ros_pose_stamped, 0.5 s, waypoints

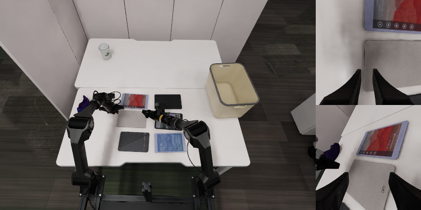R 436 17 94, 56 69 -45, 29 -67 -68, 64. L 444 233 68, 15 -18 -97, -2 -98 18, 19. Camera -152 -34 1096, 54 -1 -84, 1 -100 2
right_pose: {position: {x: 0.4360, y: 0.0169, z: 0.0939}, orientation: {x: -0.850, y: -0.011, z: -0.337, w: 0.404}}
right_gripper: {position: 0.0644}
left_pose: {position: {x: 0.4444, y: 0.2330, z: 0.0678}, orientation: {x: 0.993, y: -0.005, z: 0.077, w: 0.091}}
left_gripper: {position: 0.0191}

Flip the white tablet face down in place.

right_pose: {position: {x: 0.4961, y: 0.0101, z: 0.0751}, orientation: {x: -0.822, y: -0.211, z: -0.396, w: 0.350}}
right_gripper: {position: 0.0079}
left_pose: {position: {x: 0.5002, y: 0.2216, z: 0.0614}, orientation: {x: 0.990, y: -0.047, z: 0.084, w: 0.099}}
left_gripper: {position: 0.0541}
